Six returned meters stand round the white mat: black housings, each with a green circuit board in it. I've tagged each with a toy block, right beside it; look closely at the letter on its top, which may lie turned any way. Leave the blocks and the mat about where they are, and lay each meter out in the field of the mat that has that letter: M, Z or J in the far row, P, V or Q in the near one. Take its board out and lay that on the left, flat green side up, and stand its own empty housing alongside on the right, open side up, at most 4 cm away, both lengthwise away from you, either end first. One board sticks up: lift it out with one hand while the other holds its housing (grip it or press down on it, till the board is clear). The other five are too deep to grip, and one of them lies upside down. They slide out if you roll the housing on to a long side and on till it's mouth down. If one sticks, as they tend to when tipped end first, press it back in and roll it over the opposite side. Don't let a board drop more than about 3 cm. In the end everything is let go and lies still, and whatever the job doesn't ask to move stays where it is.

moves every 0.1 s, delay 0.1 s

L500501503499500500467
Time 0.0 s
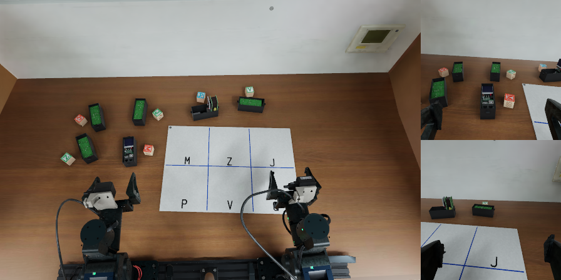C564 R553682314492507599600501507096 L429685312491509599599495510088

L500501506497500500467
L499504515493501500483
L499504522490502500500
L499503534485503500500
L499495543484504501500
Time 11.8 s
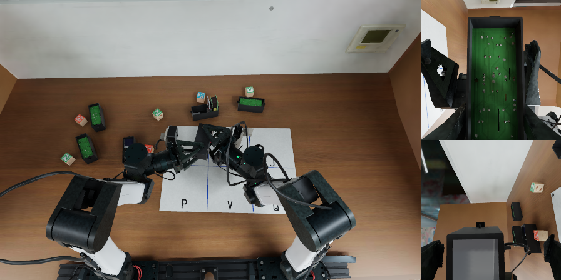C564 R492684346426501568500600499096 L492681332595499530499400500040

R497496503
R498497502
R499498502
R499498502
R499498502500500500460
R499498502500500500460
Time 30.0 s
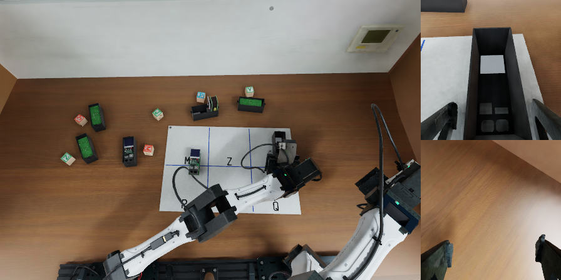C564 R616679299550577540561501421080 L560724346505559581600500494069

L495473491500498500500
L498452488501498497500
L498432486502498494500
L499415482503499492500
L484426481501499493500
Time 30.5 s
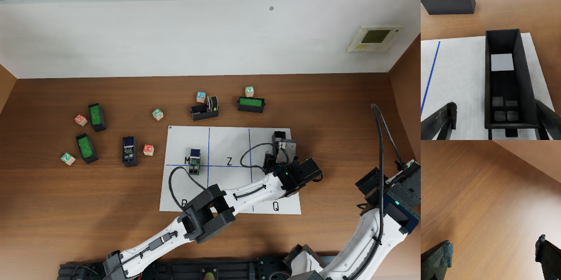C564 R616679299550577540561501421080 L557711343503560580600503495069

L467448482497499495500
L444475484492499498496
L432491486488500498500
L422494488486500498500
L419490490485500497500
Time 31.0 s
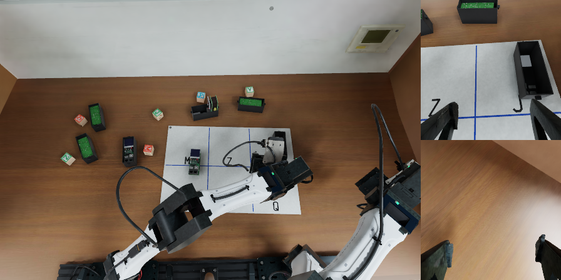C564 R616679299550577540561501421080 L536705336501567574600504495066

L421487487486501496500
L424488484486502495500
L425490482486503496500
L425493482485503497500
L432499485486504497500
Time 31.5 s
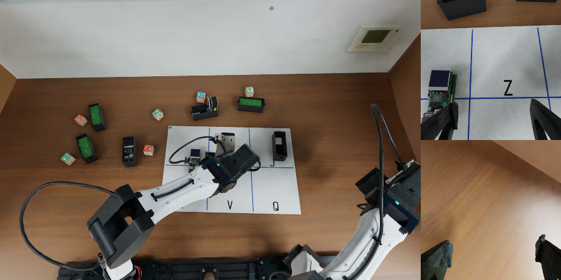C564 R616679299550577540561501421080 L498701333499580560600502498066

L438506486487504497500
L456516492489505498500
L472522498491505498500
L490520501494505498500
L496519499495504498500
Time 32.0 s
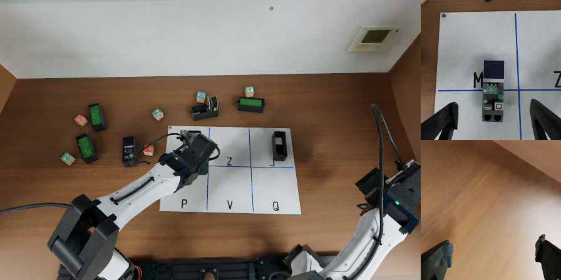C564 R616679299550577540561501421080 L483704335500585553600501497066

L499516496496503499500
L498514494496502499500
L497509494496501499500
L497508494496501499500
L497508494496501499500
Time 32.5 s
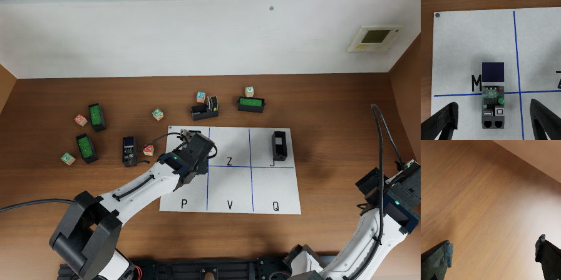C564 R616679299550577540561501421080 L483707335502585553600501495066

L497508494496500499500
L497508494497500499500
L497508494497500499500
L497508494497500499500
L497508494497500500500
L497507494497500499500
L497507494497500499500
L497507494497500499500
L496511496496501499500
L496514497496501499500
L497520505496502499500
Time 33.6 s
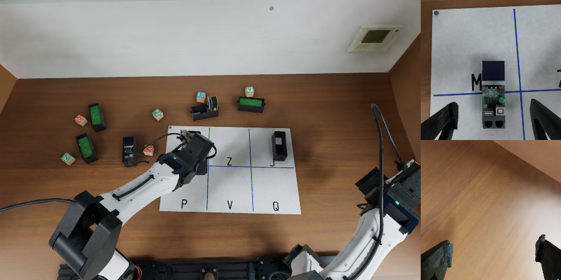C564 R616679299550577540561501421080 L483708335503585552600500495066

L499525510496504499500
L500529515496505499500
L502528519498505499500
L504523518499504499500
L505519517499503498500
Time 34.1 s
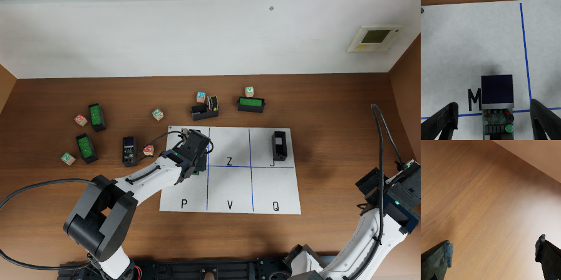C564 R616679299550577540561501421080 L483719342504586550600500492066

L505510514500502498500
L506503513501502497500
L505497509501501497500
L505495508501501497500
L505494507501501497460
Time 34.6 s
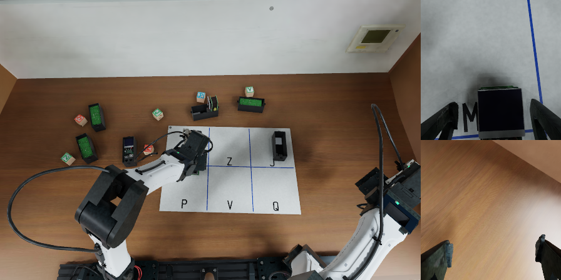C564 R616679299550577540561501421080 L483724344505587549599500490056

L505494507501501497460
L504494507501500497476
L503495507501500498487
L503495507501500498487
L503495507501500498487
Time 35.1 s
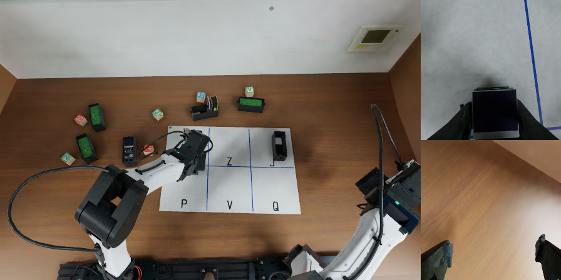C564 R616679299550577540561501421080 L483724344505587549599500489035

R494500502501499502514 L503495507
R487500503502498505514 L503495506
R468501507505494512507 L502488505
R451502512509491518500 L502481503
R434500519514487525500 L502463501502500497490
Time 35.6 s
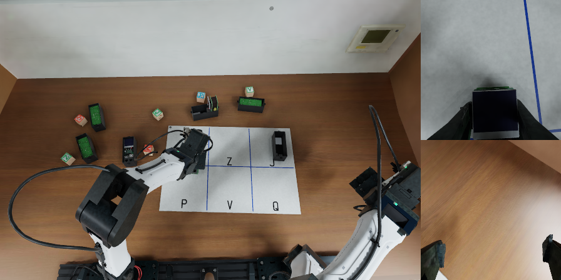C564 R607680299540581544565509424093 L483723344505588547599500489035

R423500523516485530500 L503446501503500496490
R416502524517484534500 L505435504505499489490
R412504524517484536500 L509431508507499482490
R410504521515484538500 L510446505505498472490
R409503519514484540500 L511460500501498464490
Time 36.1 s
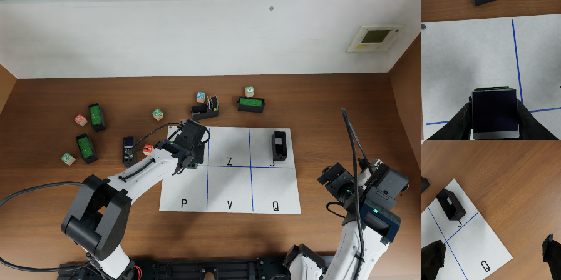C564 R579681307503578563570543443093 L483707345514586550599490490035

R411500519513485540500 L514468497499498456490
R411499517512485540500 L516475488496499453490
R412499513509485541500 L519475485495501451490
R415501509506485540500 L521472483494502449490
R420502505502486539500 L520469482494503448490
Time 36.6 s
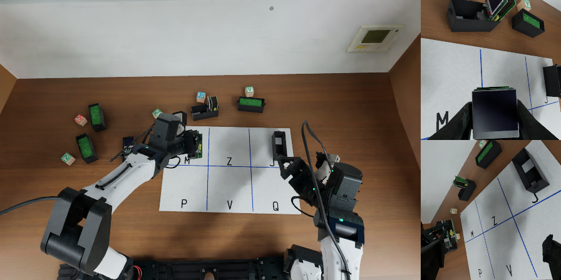C564 R542680318453546575553583482093 L487696350558559557575434493035

R426506502498487537500 L519469480492503448490
R434508501496488533500 L518472479490504450490
R440512501493488529500 L517476479488505451490
R447515502492490525500 L514487481485506457490
R453515503492491522500 L510500482481506463490
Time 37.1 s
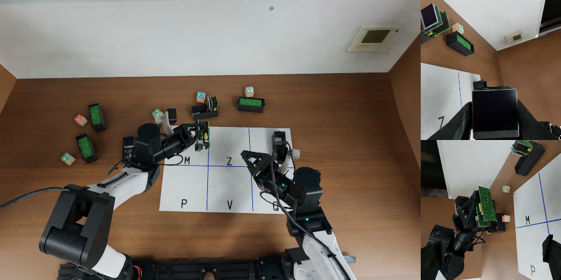C564 R515678322426514566520598502093 L493680349581509557521403485035

R458515505492493519500 L506505485481505473490
R459515507493493516500 L505505488484504480490
R460514512493495512500 L504506490488504488490
R460514517493497509500 L503506491491503494490
R462503524495499506500 L502506491493503497490
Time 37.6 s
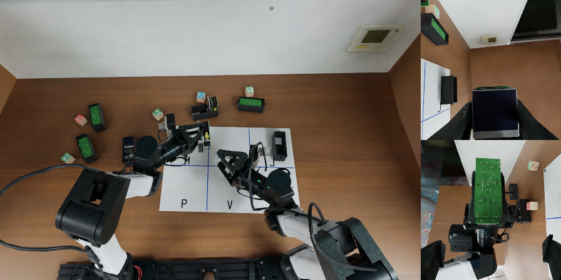C564 R499684325418503558503600500093 L493680349583499556501400496035

R465494528498501504500 L502504491495503498490
R474491523500502503500 L502504491496503499490
R481494518 L503504490497503499490
R489497512 L503504490497503499490
R493497508 L502504491497503499490
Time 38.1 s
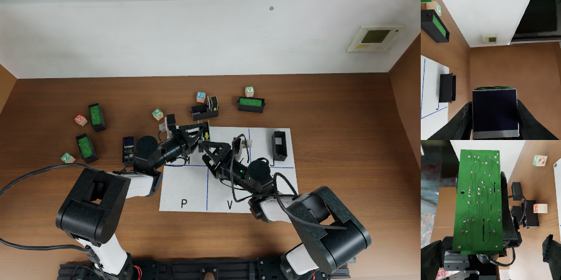C564 R490683332419501558501600499093 L493680349583499556500400497035

R495497506 L502504491497503499490
R494497505 L502504491497503499490
R494497504 L502504491497503499490
R494496504 L502504491497502500490
R494496504 L503504491497502500490
R494496504 L502504491498502500490
R494496504 L502503492498502500490
R494496504 L502504492498502500490
R494496504 L502503492498502500490
R495497503 L502504492498502500490
